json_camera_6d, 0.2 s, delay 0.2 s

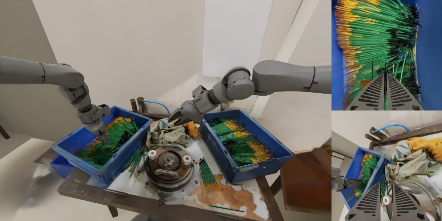R 34 56 644, -55 42 72, 82 45 37, 30. L -332 174 739, 7 77 64, 86 28 -43, 3. Base. Camera 636, 2 -85 -53
{"right": {"position": [0.034, 0.056, 0.644], "rotation": [0.167, -0.791, 0.588, 0.816, 0.446, 0.368], "gripper": 0.030}, "left": {"position": [-0.332, 0.174, 0.739], "rotation": [0.506, -0.581, 0.638, 0.859, 0.277, -0.430], "gripper": 0.003}, "base": [0.000, 0.000, 0.000]}

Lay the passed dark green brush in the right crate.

{"right": {"position": [0.034, 0.056, 0.644], "rotation": [0.167, -0.791, 0.589, 0.816, 0.446, 0.369], "gripper": 0.032}, "left": {"position": [-0.326, 0.148, 0.721], "rotation": [0.489, -0.590, 0.642, 0.866, 0.240, -0.439], "gripper": 0.000}, "base": [0.000, 0.000, 0.000]}
